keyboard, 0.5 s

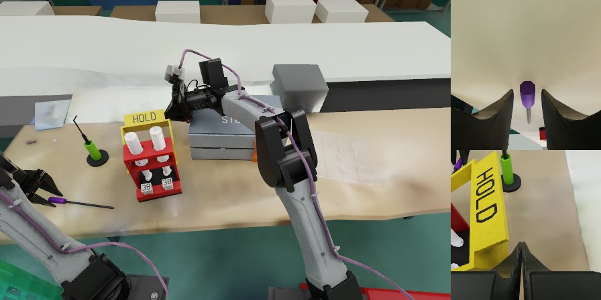R -173 490 531, -97 21 -8, -8 1 100, 0. L -473 614 314, 17 98 -2, 13 0 99, 31. Camera 628, 2 77 64, 100 -2 0

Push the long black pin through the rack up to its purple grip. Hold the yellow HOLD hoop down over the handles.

L> s1
